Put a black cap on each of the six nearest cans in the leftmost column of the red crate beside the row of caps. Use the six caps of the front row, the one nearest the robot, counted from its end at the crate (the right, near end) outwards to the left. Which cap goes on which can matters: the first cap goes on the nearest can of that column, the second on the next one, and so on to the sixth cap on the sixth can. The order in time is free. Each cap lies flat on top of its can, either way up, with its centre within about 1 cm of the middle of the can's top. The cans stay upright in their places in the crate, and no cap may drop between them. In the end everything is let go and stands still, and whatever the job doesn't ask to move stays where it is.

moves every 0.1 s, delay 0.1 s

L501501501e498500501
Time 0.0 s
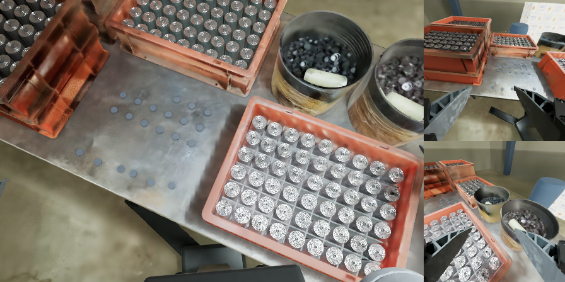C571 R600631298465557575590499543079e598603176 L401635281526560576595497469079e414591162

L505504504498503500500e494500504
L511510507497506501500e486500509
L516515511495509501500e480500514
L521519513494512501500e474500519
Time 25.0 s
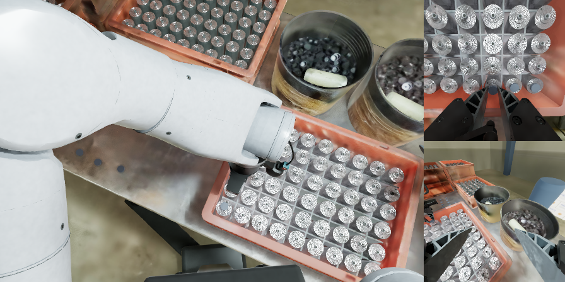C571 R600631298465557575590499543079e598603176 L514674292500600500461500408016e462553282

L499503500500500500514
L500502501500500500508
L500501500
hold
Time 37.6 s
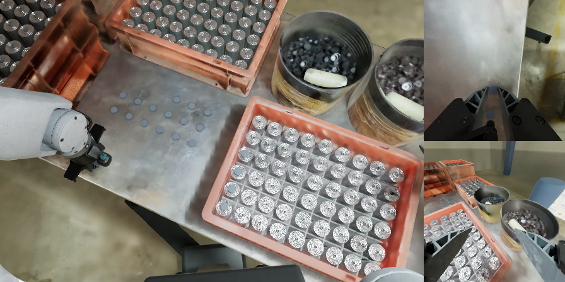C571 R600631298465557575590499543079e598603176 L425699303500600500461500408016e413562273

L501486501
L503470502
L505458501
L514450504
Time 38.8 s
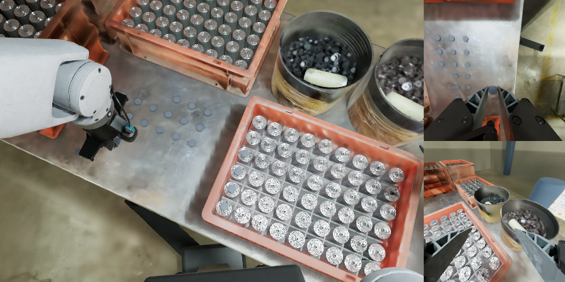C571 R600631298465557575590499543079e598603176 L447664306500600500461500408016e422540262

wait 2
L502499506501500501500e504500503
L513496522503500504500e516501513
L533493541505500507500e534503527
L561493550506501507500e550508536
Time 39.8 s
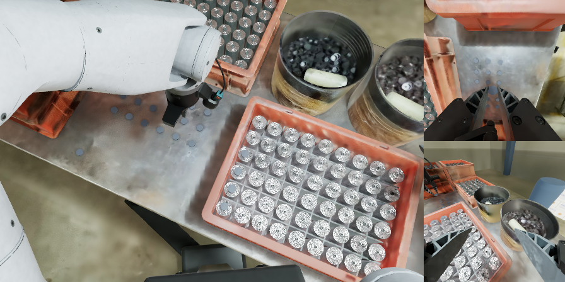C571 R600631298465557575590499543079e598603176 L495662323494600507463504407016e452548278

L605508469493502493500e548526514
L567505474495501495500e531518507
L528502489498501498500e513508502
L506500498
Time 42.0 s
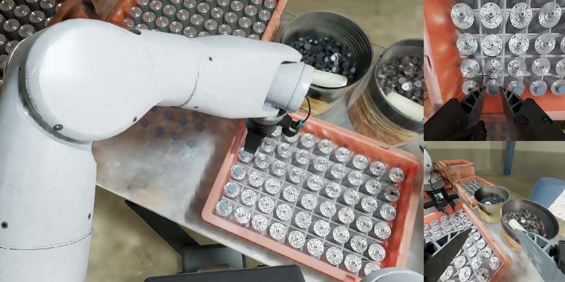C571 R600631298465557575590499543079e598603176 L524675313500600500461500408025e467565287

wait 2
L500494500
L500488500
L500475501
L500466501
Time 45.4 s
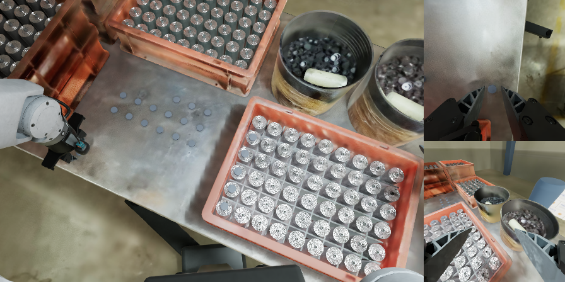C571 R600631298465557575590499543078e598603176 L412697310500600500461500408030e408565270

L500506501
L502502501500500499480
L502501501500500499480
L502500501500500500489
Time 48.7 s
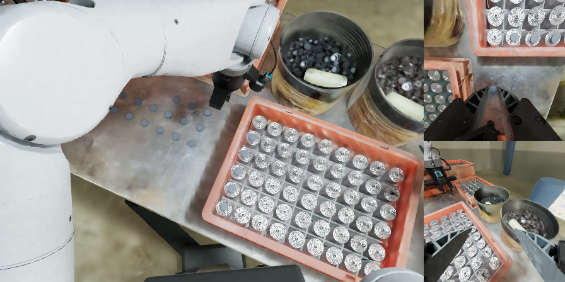C571 R600631298465557575590499543078e598603176 L515662329497600504462502408016e465557284

L551505477496501496500e523513501
L521503489e510506501
L505501498
hold
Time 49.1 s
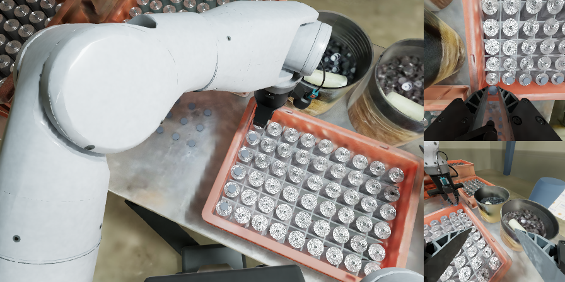C571 R600631298465557575590499543078e598603176 L527664323500600500461500408016e473562284

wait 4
L501506500
L501512500
L500515499
L499514500
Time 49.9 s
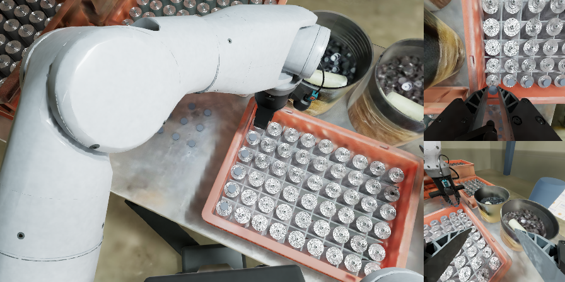C571 R600631298465557575590499543078e598603176 L528667323500600500461500408016e473564285

L499514500e494515507
L500514501e493516507
L502512498
L501510499
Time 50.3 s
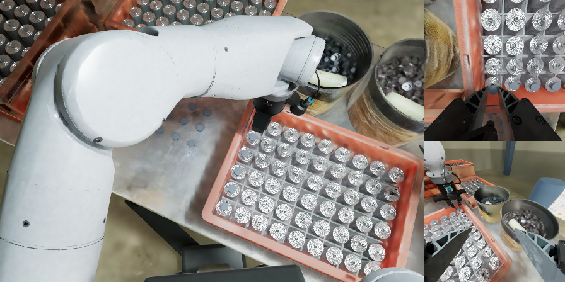C571 R600631298465557575590499543078e598603176 L528673322500600500461500408016e472568287

L500508501
L499506501
L499503501500500500514e495507503
L499501500500500500508e495505503
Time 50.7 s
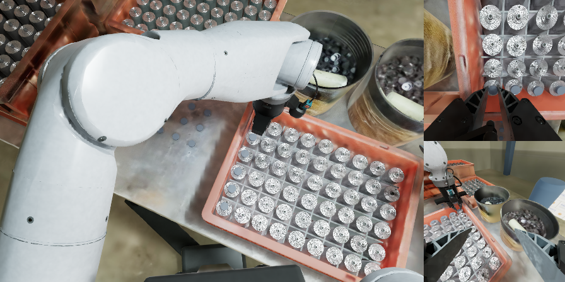C571 R600631298465557575590499543078e598603176 L528675323500600500461500408018e472570288

hold
hold
hold
hold
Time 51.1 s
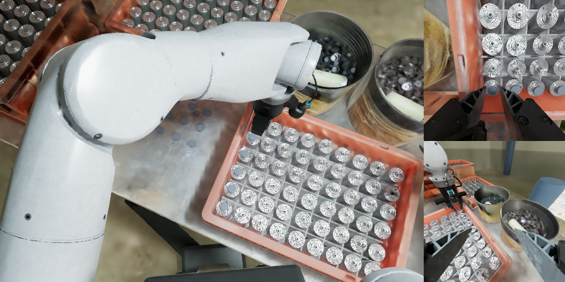C571 R600631298465557575590499543078e598603176 L528675322500600500461500408025e471571288

hold
L500494501
L500488501
L500475501
L500466500
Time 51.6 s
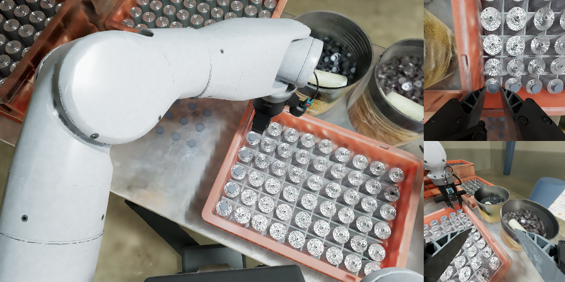C571 R600631298465557575590499543078e598603176 L528670322500600499461499408025e470568287

L497455503501500500516
L493450504501500500516e486475492
L485453501501500500519e478475492
L480460496500500499511
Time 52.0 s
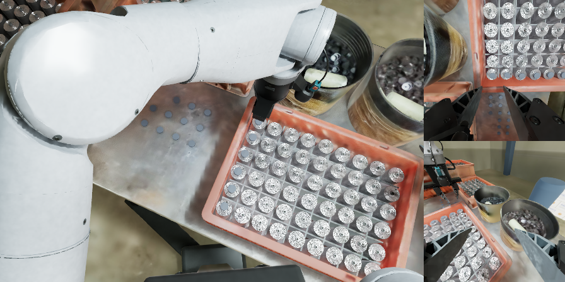C571 R600631298465557575590499543078e598603176 L525655323499600500461500408041e467560285

L486478497500500500506
L496492500
hold
hold
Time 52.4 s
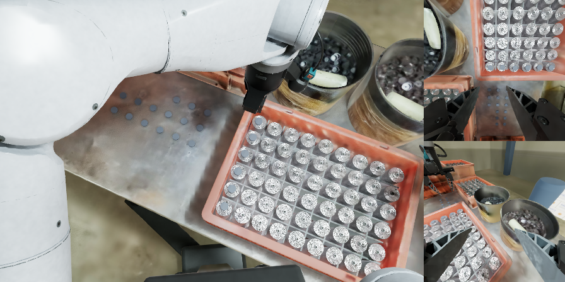C571 R600631298465557575590499543078e598603176 L521647323500600500461500408049e461555283

hold
hold
hold
hold
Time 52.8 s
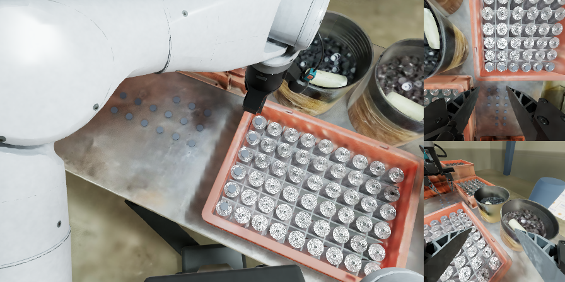C571 R600631298465557575590499543078e598603176 L521647322500600500461500408049e461555283

hold
hold
hold
hold
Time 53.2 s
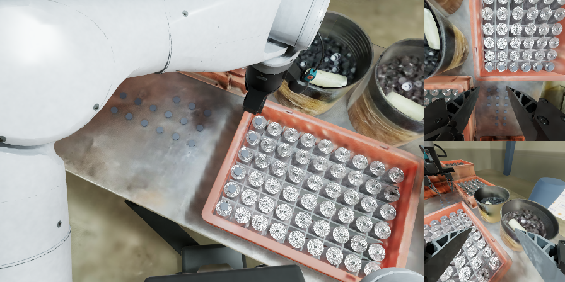C571 R600631298465557575590499543078e598603176 L521647322500600500461500408049e462555283

hold
hold
hold
hold
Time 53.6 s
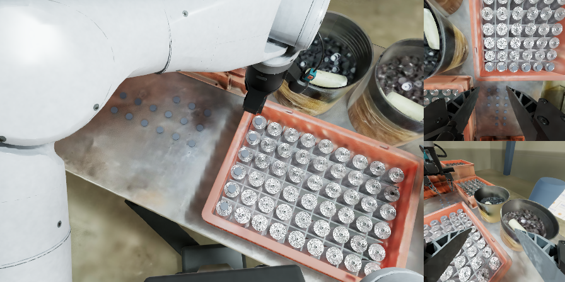C571 R600631298465557575590499543078e598603176 L521647322500600500461500408049e462555283

done
